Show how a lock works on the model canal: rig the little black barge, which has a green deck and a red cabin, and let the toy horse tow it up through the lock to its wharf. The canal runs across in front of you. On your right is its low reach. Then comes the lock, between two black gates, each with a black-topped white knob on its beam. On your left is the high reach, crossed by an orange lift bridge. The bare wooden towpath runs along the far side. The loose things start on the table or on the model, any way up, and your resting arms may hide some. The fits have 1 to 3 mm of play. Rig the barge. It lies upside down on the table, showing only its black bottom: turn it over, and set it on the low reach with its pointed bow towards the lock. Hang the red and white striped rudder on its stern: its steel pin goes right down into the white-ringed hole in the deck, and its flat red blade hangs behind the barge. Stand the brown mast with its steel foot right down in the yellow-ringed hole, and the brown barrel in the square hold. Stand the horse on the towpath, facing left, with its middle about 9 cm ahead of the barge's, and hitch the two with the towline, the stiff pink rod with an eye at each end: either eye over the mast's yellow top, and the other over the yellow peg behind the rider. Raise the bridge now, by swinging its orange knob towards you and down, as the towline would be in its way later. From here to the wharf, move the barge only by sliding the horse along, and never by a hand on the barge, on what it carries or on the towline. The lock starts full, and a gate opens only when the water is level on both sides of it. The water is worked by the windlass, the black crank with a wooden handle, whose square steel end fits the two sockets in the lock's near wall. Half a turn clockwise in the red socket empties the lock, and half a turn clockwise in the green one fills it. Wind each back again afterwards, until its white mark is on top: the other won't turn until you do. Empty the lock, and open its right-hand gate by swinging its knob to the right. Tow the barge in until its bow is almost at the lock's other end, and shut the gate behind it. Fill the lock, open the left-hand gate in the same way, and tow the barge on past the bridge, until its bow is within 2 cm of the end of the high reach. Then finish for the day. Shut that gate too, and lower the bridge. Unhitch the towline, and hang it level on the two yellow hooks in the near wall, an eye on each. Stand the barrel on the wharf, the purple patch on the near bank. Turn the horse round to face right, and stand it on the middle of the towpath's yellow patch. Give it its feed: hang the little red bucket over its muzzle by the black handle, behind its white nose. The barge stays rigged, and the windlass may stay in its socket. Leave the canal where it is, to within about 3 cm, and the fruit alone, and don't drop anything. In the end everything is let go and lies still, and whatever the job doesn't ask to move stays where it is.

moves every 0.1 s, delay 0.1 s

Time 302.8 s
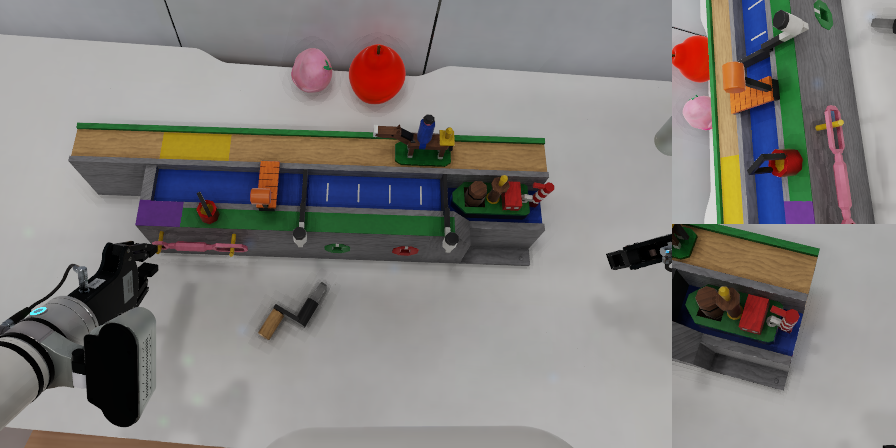C568 R579653302495598520597500525038e613540253 L445664304521571567495569428019e392585214

L502499501
hold
hold
hold
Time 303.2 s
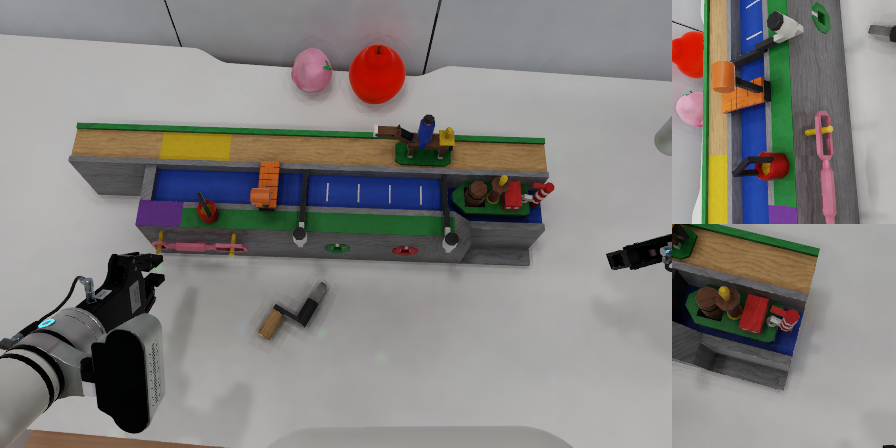C568 R579653302495598520597500525038e613540253 L445664305521571567496569428019e395590211

L508503504
L515507508501500499500
L520509510e522528499
L520509510e525529498
L516511511
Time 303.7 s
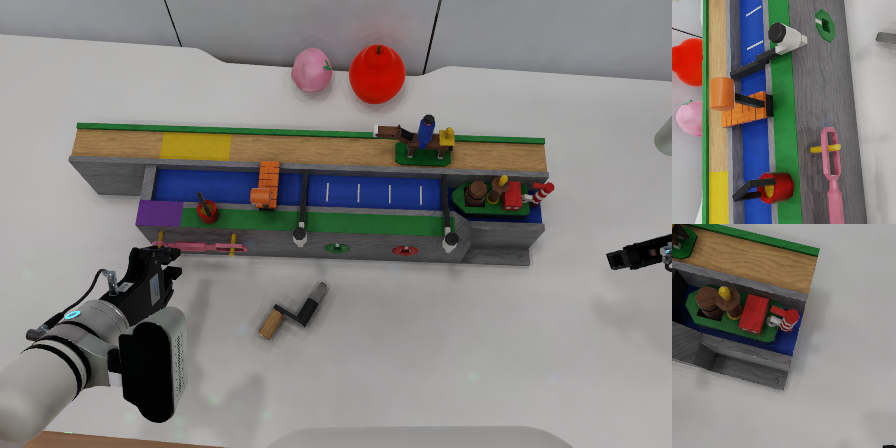C568 R579653302495598520597500525038e613540253 L452667308521570568496570429019e400596212

L509513513
L504512513
L505509512e517515501
L504507509e519514496
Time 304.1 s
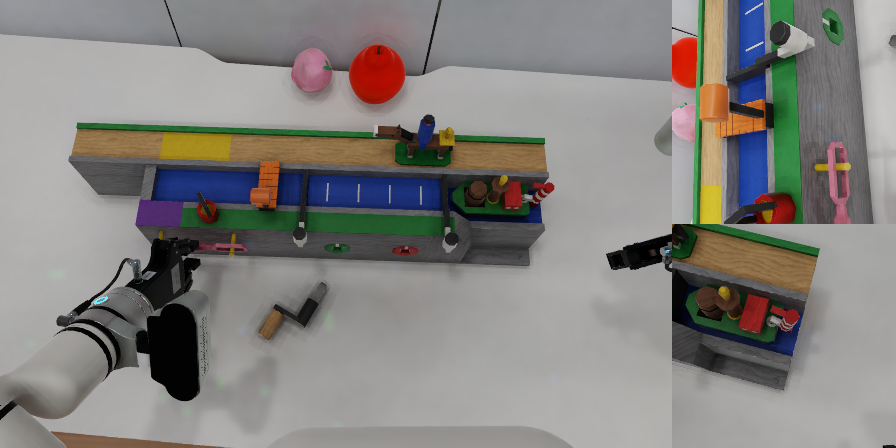C568 R579653302495598520597500525038e613540253 L453671314521570568494571429019e405602214

L506507503
L502504501
hold
hold
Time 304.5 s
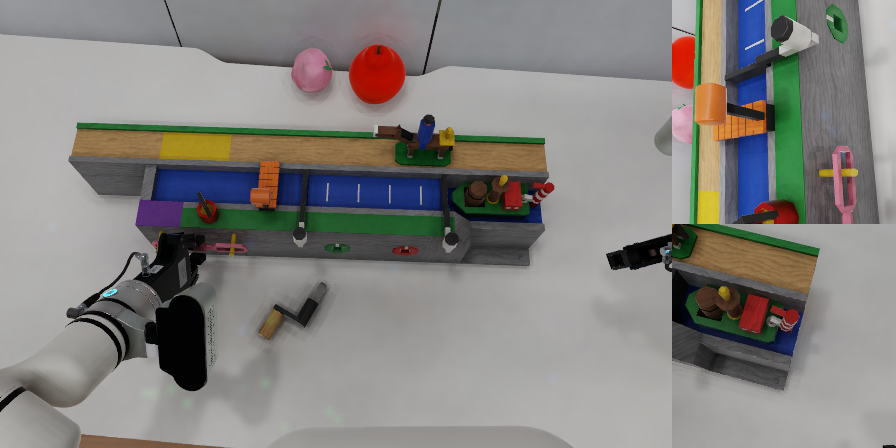C568 R579653302495598520597500525038e613540253 L455673314522570568497570428019e409605213

hold
hold
hold
L500500500500500500481
L500500500500500500481
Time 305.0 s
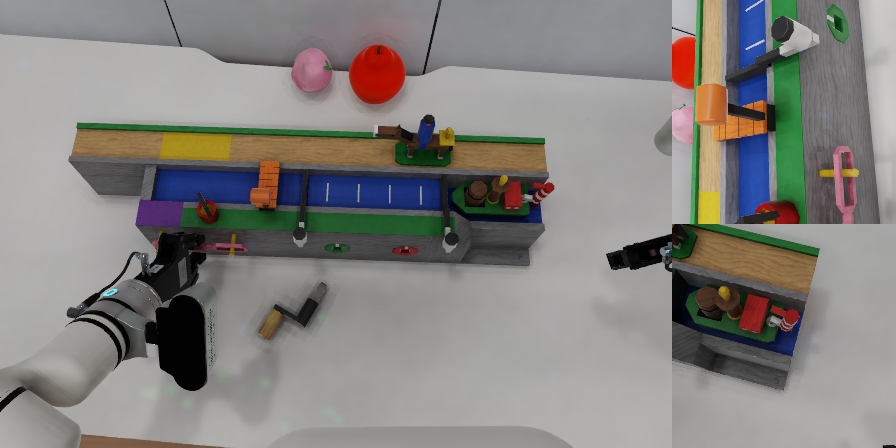C568 R579653302495598520597500525038e613540253 L455673314522570568497570429010e409605213

L500500500500500500491
L500500500500500500491
L500500500500500500491
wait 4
L500498498
L500496497
L499497495
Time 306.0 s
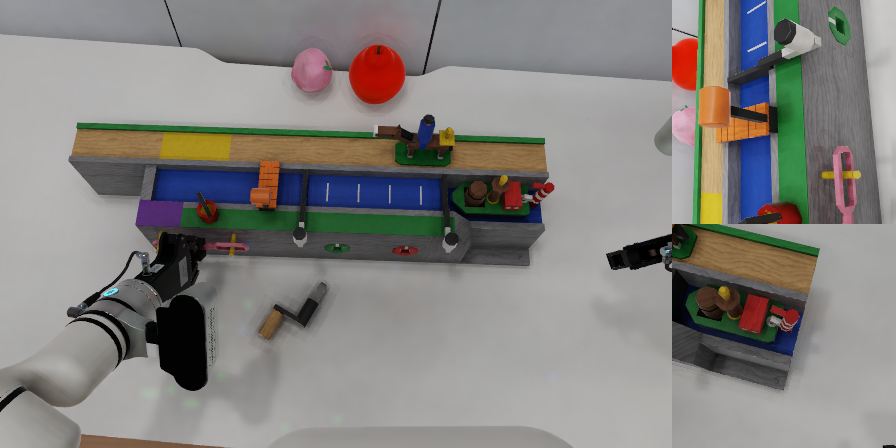C568 R579653302495598520597500525038e613540253 L456672314522570568497570429010e410606212

L497499493e512504484
L497500492e516505482
L502500491
L501499491
